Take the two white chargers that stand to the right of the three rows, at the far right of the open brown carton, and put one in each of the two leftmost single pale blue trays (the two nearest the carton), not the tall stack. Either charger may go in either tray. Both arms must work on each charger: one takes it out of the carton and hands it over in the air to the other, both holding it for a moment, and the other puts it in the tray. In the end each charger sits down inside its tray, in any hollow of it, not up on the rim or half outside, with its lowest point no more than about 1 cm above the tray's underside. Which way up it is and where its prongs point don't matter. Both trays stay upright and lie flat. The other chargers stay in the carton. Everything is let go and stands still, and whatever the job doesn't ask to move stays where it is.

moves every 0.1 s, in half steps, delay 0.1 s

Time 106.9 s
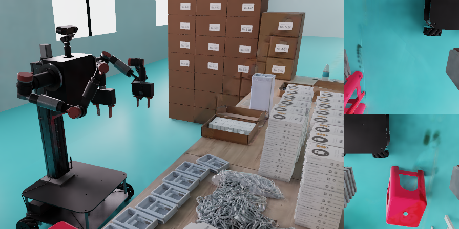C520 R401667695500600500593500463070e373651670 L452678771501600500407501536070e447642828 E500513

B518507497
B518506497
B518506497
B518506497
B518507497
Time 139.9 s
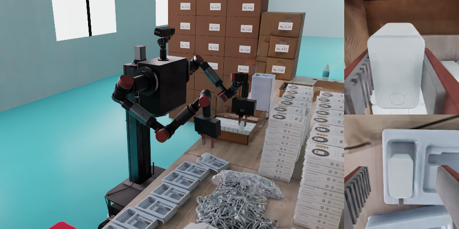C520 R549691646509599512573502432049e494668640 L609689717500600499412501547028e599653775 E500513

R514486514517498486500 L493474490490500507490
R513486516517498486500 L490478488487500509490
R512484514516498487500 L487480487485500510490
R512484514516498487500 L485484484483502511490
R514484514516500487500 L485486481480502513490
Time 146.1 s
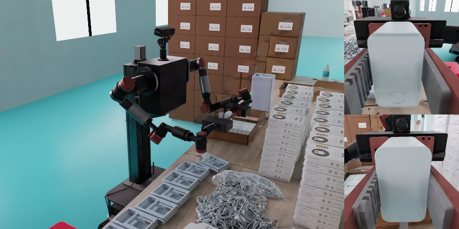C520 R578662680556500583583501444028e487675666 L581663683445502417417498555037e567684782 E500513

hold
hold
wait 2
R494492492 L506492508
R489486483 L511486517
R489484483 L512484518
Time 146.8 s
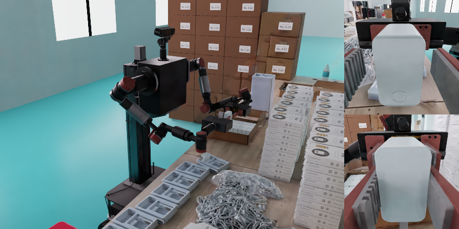C520 R577662679556500583583501444028e487675666 L581662684445501416416498555048e567684783 E500513

R488484482 L512484518
R487484480 L514484517
R488484482 L514484517
R493492490 L507492510
hold
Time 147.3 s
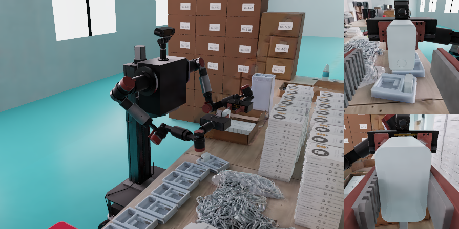C520 R574658675556500583583501444028e488675663 L585658688445501416416498555048e570683784 E500513

hold
hold
R494504499494498502490e502500492
R474522493474492508490e500502471
R449546481449486514490e501502447
R428570459430482525490e499500426
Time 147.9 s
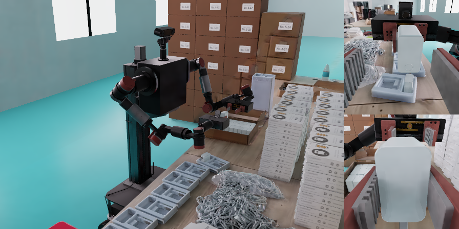C520 R570661674551515584586497448028e488675658 L585658688445501416416498555048e571683784 E500513

R407586427418486535490e495496410
R389590394411494542490e487494401
R376580366409502551490e484488396
R370560351414512552490e480482398
R371534355423518546490e475480408
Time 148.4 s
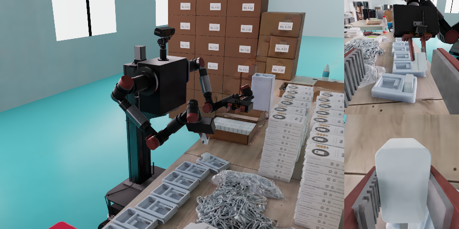C520 R541683648524586546591497459028e485674635 L585658688445501416416498555048e571683784 E500513

R384512375435520540490e475478423
R409500406452520529490e480482441
R446498447473514518490e487488466
R481498482490504507490e494494487
R497498495
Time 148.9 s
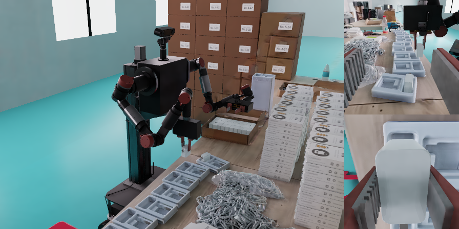C520 R518686624500600501585501447028e480670619 L585658688445501416416498555048e571683784 E500513

hold
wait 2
R496510498
R494522494
R496526493
R496524493
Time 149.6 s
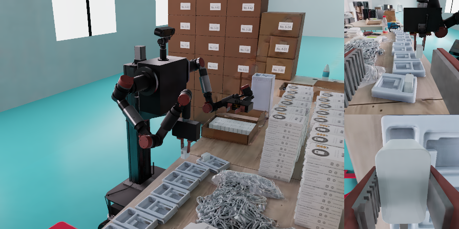C520 R517689623500600500584500446028e478671618 L585658688445501416416498555048e571683784 E500513

R494524492
R494526492e470508484
R494526494e469508482
R496524493
R498526497
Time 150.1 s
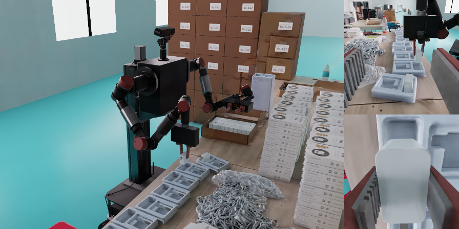C520 R516696621500600500585500447028e471674616 L585658688445501416416498555048e571683784 E500513

R497526499
R497526499
R499526498e476506492
R500526500e476506489
R500526500
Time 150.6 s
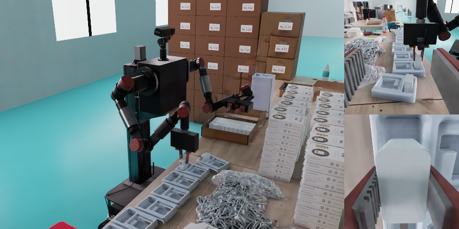C520 R515703620500600500585500447028e466677615 L585658688445501416416498555048e571683784 E500513

R500518500
R500508500
R500504500
R500504500
R500502500502500499522
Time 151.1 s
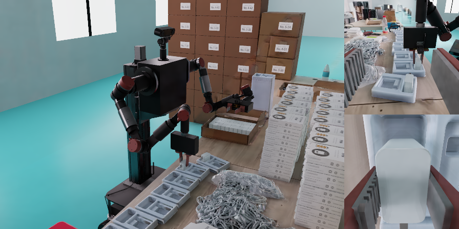C520 R515706621500600500585500447028e464678615 L585658688445501416416498555048e571683784 E500513

R500500500502500499522e494496492
R500498500500500500517
R499500498498500501505
hold
hold
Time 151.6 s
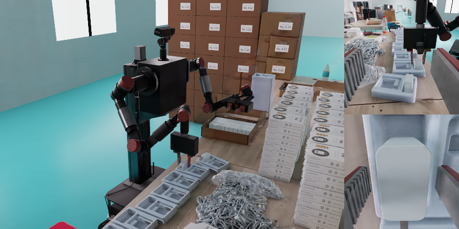C520 R515707620500600500584500446049e463678614 L585658688445501416416498555048e571683784 E500513

hold
R500488500
R500476500
R500472500
R500472500
R500472500
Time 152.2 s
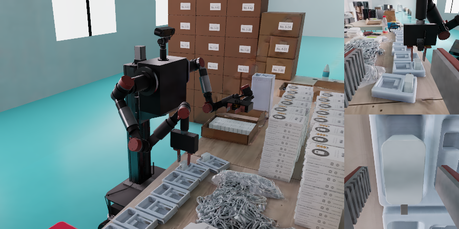C520 R515702620499600500584501446049e466676613 L585658688445501416416498555048e571683784 E500513

R502472499e510480482
R502474499e508480480
R502472499
R500472500
R500472500
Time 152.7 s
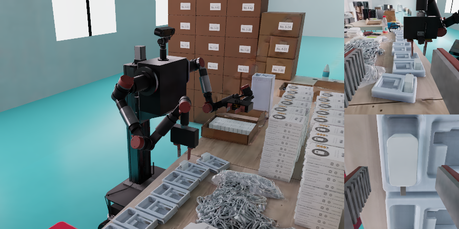C520 R515695620499600500585501447049e469672611 L585658688445501416416498555048e571683784 E500513

R500484500
hold
hold
hold
hold
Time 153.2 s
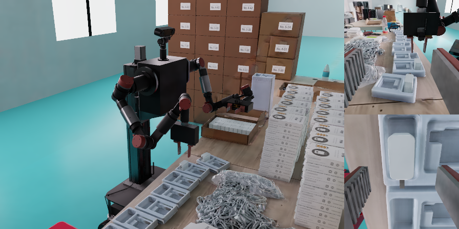C520 R515692620500600500585500447049e471670610 L585658688445501416416498555048e571683784 E500513

hold
hold
hold
hold
hold
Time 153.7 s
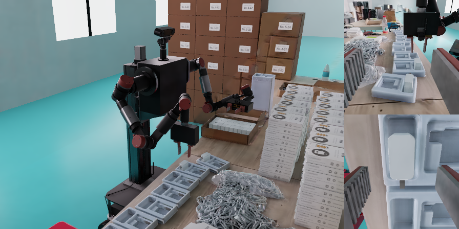C520 R515692620500600500584500446049e471670610 L585658688445501416416498555048e571683784 E500513

hold
hold
hold
hold
hold
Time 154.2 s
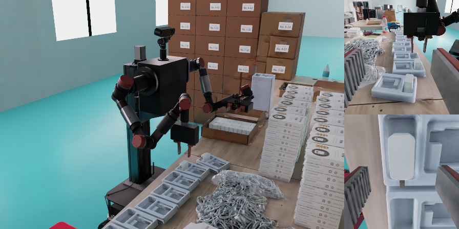C520 R515692620500600500584500446049e471670610 L585658688445501416416498555048e571683784 E500513

done
